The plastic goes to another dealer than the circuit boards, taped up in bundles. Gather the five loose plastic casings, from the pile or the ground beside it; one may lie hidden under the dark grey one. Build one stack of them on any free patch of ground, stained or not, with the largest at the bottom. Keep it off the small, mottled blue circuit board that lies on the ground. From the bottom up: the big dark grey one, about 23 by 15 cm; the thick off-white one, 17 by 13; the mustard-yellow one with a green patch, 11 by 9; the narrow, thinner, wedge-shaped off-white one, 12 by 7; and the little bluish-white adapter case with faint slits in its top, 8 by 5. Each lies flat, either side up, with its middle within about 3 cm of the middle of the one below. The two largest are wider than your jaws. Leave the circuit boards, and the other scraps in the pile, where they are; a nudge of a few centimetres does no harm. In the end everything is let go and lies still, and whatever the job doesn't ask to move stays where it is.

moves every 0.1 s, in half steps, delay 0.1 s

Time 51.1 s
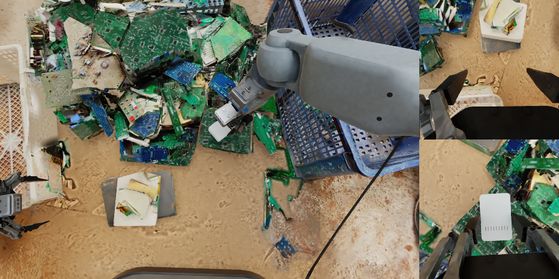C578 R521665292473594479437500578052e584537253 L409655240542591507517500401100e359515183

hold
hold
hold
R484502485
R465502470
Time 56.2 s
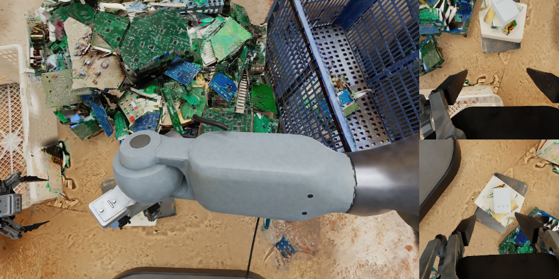C578 R466651239475594477437502578072e572558249 L409655240542591507517499401100e359515183

hold
hold
hold
hold
hold
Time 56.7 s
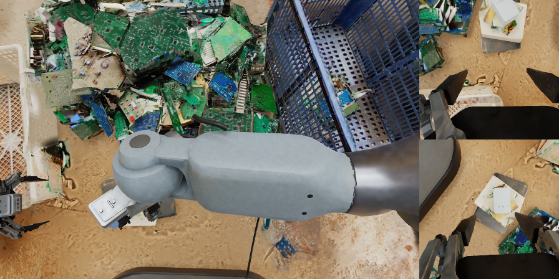C578 R466651239475594477437502578072e572558249 L409655240542591507517499401100e359515183

done
